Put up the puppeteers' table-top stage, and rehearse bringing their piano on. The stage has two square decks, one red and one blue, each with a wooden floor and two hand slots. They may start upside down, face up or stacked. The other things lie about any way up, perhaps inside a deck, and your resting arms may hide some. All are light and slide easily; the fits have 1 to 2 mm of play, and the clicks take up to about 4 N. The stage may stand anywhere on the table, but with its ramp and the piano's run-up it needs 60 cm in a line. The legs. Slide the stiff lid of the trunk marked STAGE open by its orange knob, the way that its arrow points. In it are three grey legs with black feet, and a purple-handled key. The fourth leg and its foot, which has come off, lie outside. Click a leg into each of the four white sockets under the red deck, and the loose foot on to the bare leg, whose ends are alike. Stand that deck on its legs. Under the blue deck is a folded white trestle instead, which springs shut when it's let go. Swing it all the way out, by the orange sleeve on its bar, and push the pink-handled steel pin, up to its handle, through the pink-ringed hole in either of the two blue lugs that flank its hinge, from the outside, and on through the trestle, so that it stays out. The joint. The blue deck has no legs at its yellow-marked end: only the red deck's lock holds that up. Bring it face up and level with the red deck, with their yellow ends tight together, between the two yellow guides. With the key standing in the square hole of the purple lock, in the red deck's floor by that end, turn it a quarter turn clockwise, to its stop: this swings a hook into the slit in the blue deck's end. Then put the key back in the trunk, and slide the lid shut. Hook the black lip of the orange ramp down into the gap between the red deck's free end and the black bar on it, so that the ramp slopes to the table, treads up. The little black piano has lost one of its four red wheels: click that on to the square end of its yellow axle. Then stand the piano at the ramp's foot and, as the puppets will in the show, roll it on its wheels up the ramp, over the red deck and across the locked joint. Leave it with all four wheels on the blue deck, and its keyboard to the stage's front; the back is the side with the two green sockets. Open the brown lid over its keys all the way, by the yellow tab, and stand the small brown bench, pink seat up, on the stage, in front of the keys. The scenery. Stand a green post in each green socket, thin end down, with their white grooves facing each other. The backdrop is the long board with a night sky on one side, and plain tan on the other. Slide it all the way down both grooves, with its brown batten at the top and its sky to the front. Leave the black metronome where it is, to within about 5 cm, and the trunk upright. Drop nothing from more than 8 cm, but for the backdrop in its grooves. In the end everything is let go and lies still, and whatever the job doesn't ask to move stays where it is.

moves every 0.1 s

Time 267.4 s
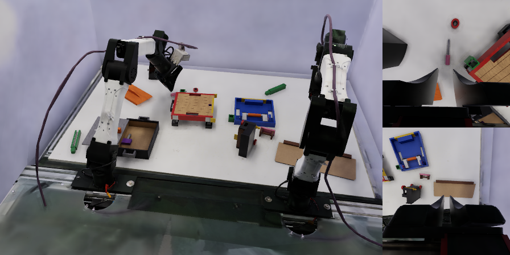C540 R601666475515582555595503470014 L477707562542584534558504419038

L504514495496504497500
L504511496497504497500
L504511495497504497500
L504511496497504497500
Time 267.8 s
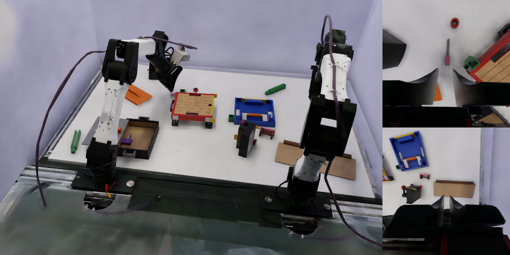C540 R601666475515582555595503470014 L477708562543584533557503418038

L504511496497504497500
L503510497497503498500
L502506498
L501501499
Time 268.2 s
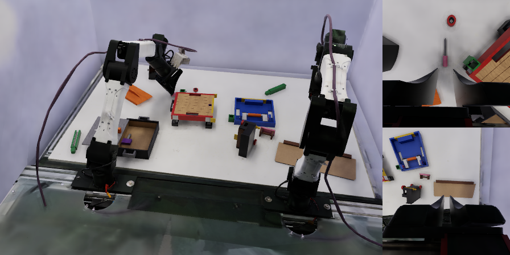C540 R601666475515582555595503470014 L477711561545584530555500417038

L501497500
L500496500
L500496500
L500497500
L500496501
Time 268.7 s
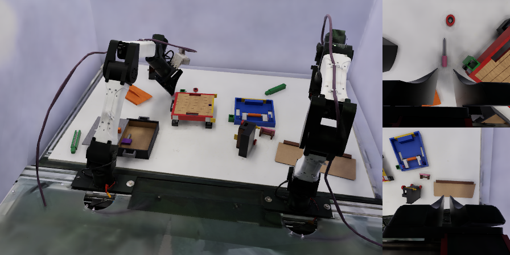C540 R601666475515582555595503470014 L478711561545584529555499416038

L500497501
L500496501
L500496502
L500496502
L504501505
L507504507
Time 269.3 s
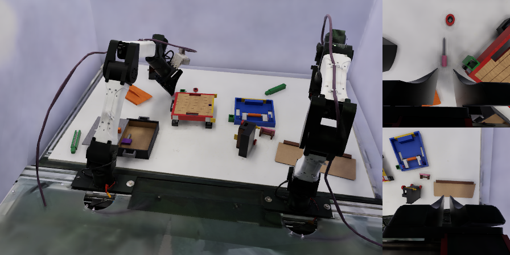C540 R601666475515582555595503470014 L478711561545584528555499416038

L508507509502500500500
L508513508
L507515506
L508513507
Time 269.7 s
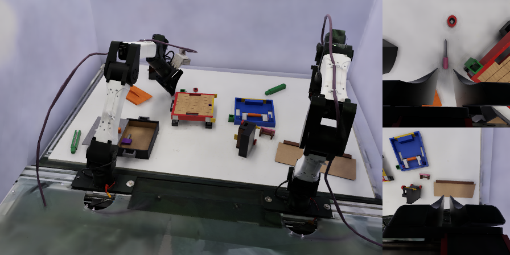C540 R601666475515582555595503470014 L478712562545584529555499416038

L510511508
L511509508
L511510508
L509509507
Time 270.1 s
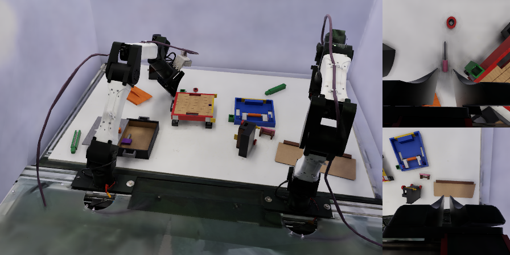C540 R601666475515582555595503470014 L479714563546584528554499416038

L507507507
L505505507
L505504506
L505504506
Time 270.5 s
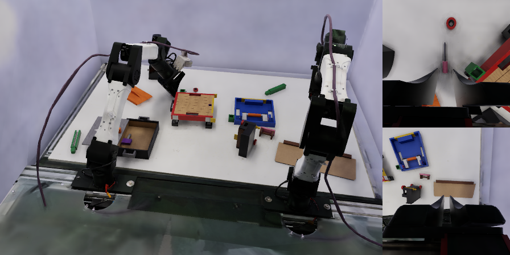C540 R601666475515582555595503470014 L480715563546584528554499416038

L505504506
L504504505
L503503503
L501501501
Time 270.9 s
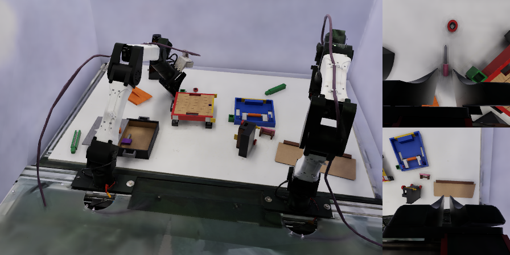C540 R601666475515582555595503470014 L481716564545584530555500416038

hold
hold
hold
L499500499500500500462
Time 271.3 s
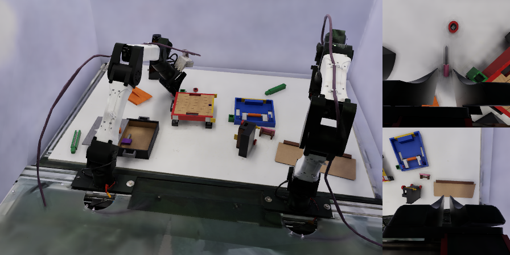C540 R601666475515582555595503470014 L481716565545584530555501416031

L499500499500500500462
L499500499500500500476
L499500498500500500488
L499500498500500500488
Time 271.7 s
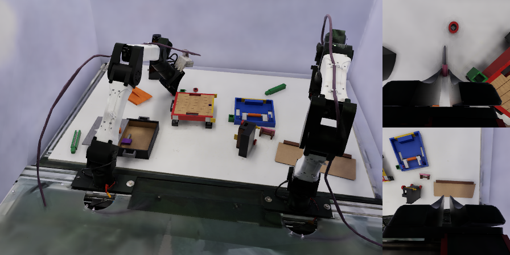C540 R601666475515582555595503470014 L481716565545584531555501416013

L499500498500500500488
L499500498
L499500498
L499500497
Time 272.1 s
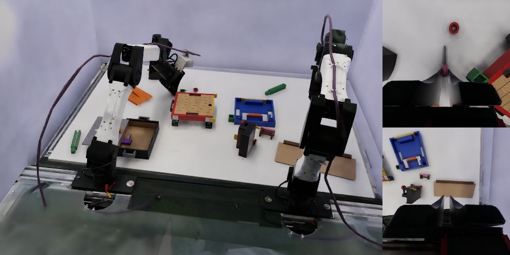C540 R601666475515582555595503470014 L481716565545583531555501416013

L499500497
L499500497
L499500497
L499500497
L499500497
L499500497
L499500497
L499500497
L499500497
L499500497
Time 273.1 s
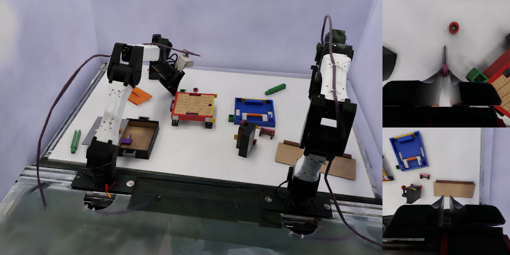C540 R601666475515582555595503470014 L481716565546583532555502416013

L499490497
L499479498
L501459501503501499490
L504438508509501497490
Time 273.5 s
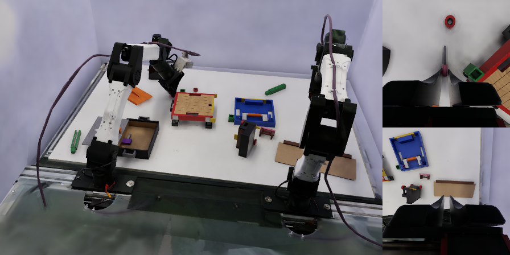C540 R601666475515582555595503470014 L480715561544586527555498417013

L509416514517502495490
L511422517519502494490
L514415517522503493490
L519417510522506493490
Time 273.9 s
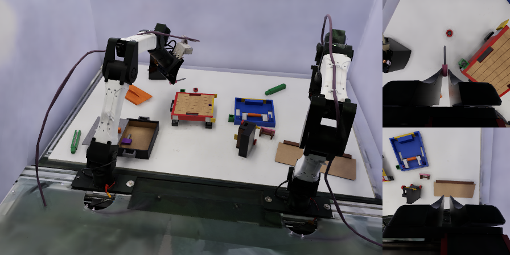C540 R601666475515582555595503470014 L481697562547581535555505416013

L523417503522508494490
L528414493523511494490
L524432495519510495490
L524435489519511495490
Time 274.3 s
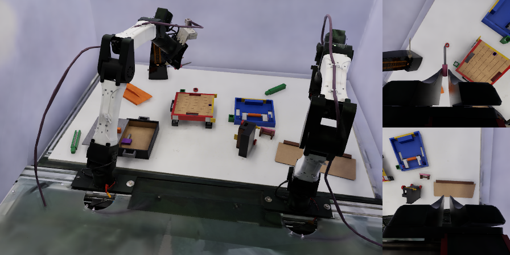C540 R601666475515582555595503470014 L487677559553573544550515415013

L526445480517514496490
L531448470517517496490
L535450465517519496490
L535451466517520496490
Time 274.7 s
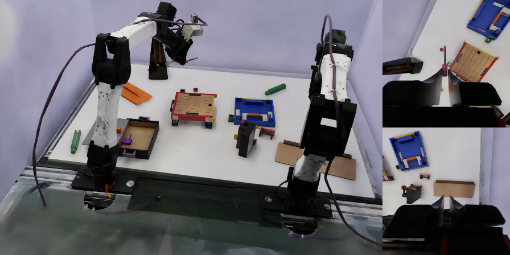C540 R601666475515582555595503470014 L493667547558569542539522410013

L532457469516519496490
L523470484513514496490
L522480481511514497490
L523483477510515497490
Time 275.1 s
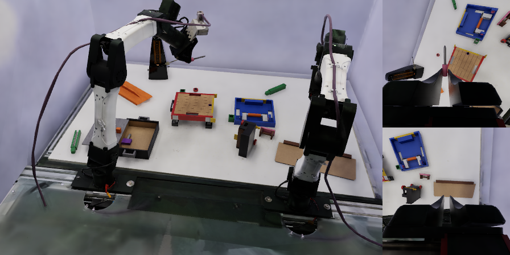C540 R601666475515582555595503470014 L498661538564567539527527408013

L527481469511517497490
L525476478512515496490
L525476477512515495490
L523482475511516496490
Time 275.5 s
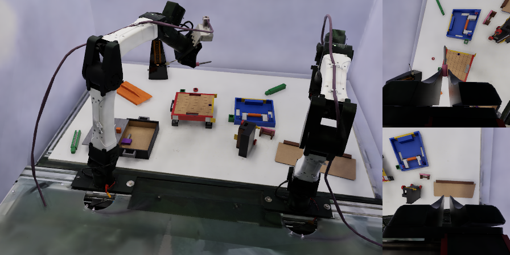C540 R601666475515582555595503470014 L503660527567567532515530406013

L525489468510518497490
L524487477510515496490
L522488477510516495490
L521491476510516495490
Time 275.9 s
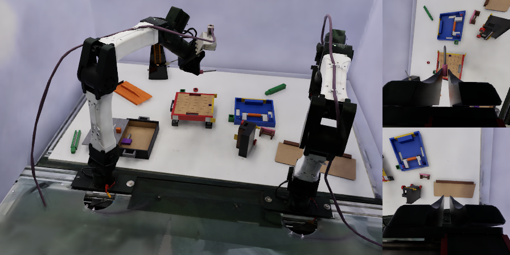C540 R601666475515582555595503470014 L507661517570567525504531405013

L522496469509518496490
L523492477509516495490
L522493478509516495490
L520497478508516495490
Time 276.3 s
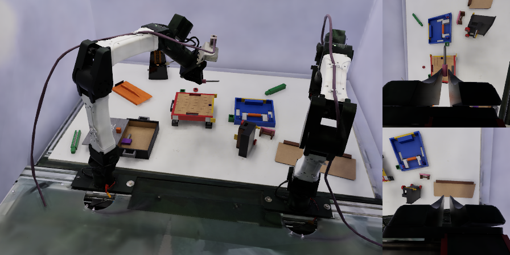C540 R601666475515582555595503470014 L509665506571569516490532406013

L520504470507518496490
L520498478507515495490
L519499479506515495490
L518502480506515495490
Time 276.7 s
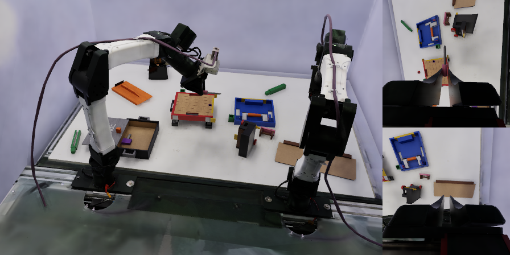C540 R601666475515582555595503470014 L510670497570571508479531407013

L518510472505517496490
L518505479505514495490
L517506481504514496490
L516508483503514496490
